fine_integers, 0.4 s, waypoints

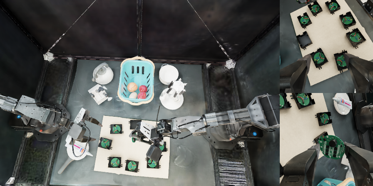R -79 -1 188, -19 73 -66, 29 68 67, 40. L -63 167 201, -17 -73 -67, -91 38 -18, 57. Camera -149 -20 959, 34 1 -94, 4 -100 1
-7872,-82,18786,-2864,-26101,-11098,4018,-6326,16677,20101,12755,-20792,7756,5688

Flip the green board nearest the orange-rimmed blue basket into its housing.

-8996,-57,20575,-1581,-24634,-14758,2898,-7194,11155,21265,11714,-18896,9289,5696
